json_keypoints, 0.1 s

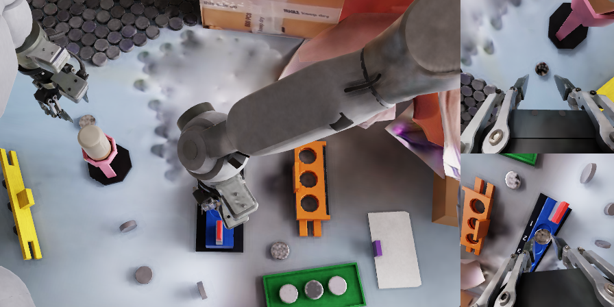R 357 14 76, 0 -1 -100, -34 94 -1, 37. L 618 272 56, -12 -13 -98, -77 64 0, 54. Camera 118 44 1002, 34 -7 -94, -20 -98 0
{"right": {"points": [356.4, 15.4, 196.0, 366.4, -12.9, 76.4, 347.0, 40.9, 75.7]}, "left": {"points": [632.2, 287.9, 173.9, 590.0, 295.6, 55.9, 646.3, 248.3, 55.6]}}

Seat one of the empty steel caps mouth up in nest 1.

{"right": {"points": [355.2, 17.3, 195.9, 358.2, 7.3, 75.9, 351.4, 26.1, 75.9]}, "left": {"points": [632.2, 287.9, 173.9, 590.1, 295.6, 56.0, 646.3, 248.4, 55.7]}}
